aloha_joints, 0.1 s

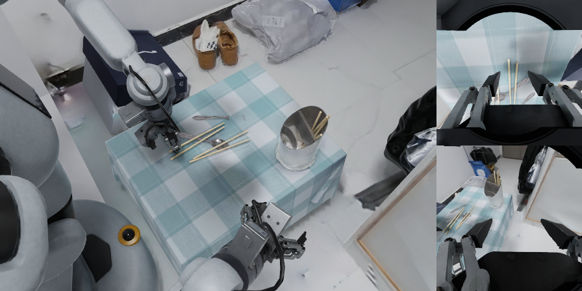R joints -104 45 56 126 45 -35 -6, 414 -341 259, 78 19 -60, 24 -97 1, 98. L joints -11 -61 84 -102 33 -10 62, 365 64 62, 9 0 -100, 5 100 0, 62. Camera 128 -492 1042, 30 41 -86, 81 -59 0
[-0.200, -1.072, 1.466, -1.776, 0.576, -0.178, 1.075, 0.63, -1.816, 0.784, 0.974, 2.202, 0.783, -0.608, -0.110, 1.00]

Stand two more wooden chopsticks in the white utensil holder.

[-0.177, -1.078, 1.481, -1.775, 0.628, -0.139, 1.060, 0.42, -1.816, 0.784, 0.974, 2.202, 0.783, -0.608, -0.110, 1.00]
